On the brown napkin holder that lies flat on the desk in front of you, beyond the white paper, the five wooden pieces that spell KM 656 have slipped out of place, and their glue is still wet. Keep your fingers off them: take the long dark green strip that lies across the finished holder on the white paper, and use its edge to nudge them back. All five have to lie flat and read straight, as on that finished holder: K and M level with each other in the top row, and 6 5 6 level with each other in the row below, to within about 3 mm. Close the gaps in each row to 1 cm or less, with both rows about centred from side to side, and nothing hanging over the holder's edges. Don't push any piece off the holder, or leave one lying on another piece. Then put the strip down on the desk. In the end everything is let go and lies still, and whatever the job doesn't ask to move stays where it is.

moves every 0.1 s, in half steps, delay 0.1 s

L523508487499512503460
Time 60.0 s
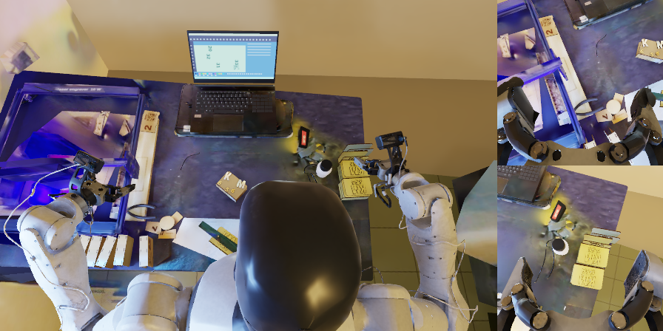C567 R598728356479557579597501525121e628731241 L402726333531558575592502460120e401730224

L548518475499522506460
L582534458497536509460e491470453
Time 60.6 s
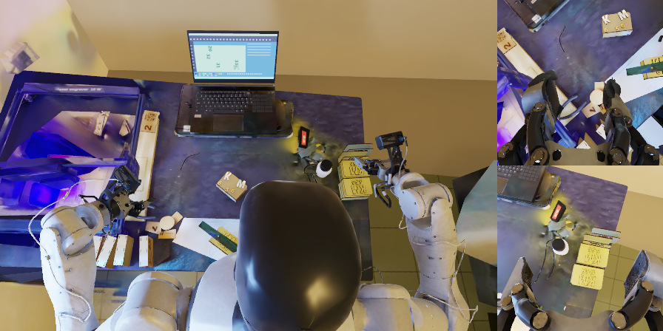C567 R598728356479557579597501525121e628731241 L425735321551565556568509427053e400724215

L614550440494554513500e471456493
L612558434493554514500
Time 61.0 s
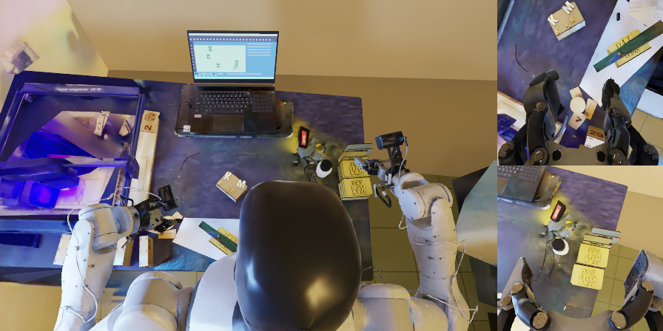C567 R598728356479557579597501525121e628731241 L448746309561572532535512407051e395719215

L612554441496556512500e459476570
L610560438493556512500
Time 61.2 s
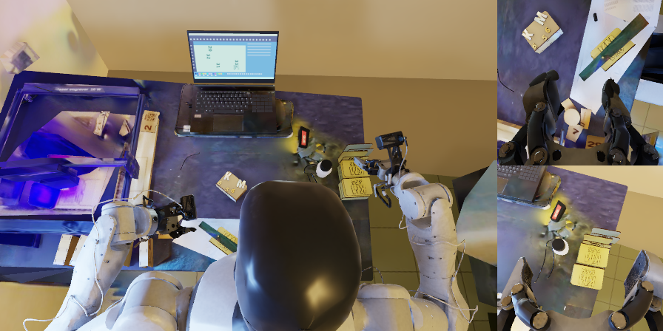C567 R598728356479557579597501525121e628731241 L459752304562576519516512402051e392717221

L609564440494556513500
L604566444494556513500
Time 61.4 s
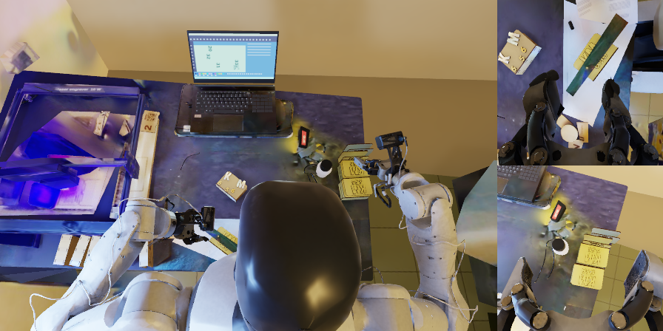C567 R598728356479557579597501525121e628731241 L470758297561579505496509401051e389716231

L601570446494556513500e525544629
L598576453496556512500e538538638
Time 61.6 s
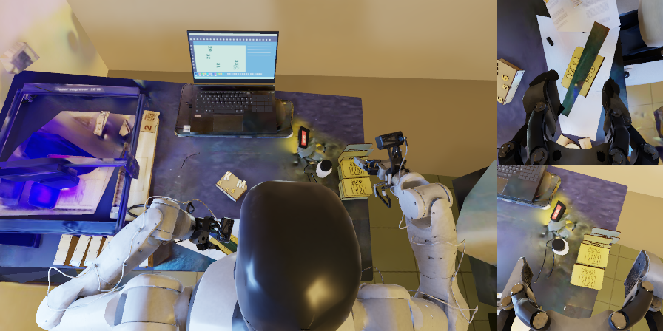C567 R598728356479557579597501525121e628731241 L477764293558582495481507402051e389719240

L592584454497558514500
L565568467498544511500
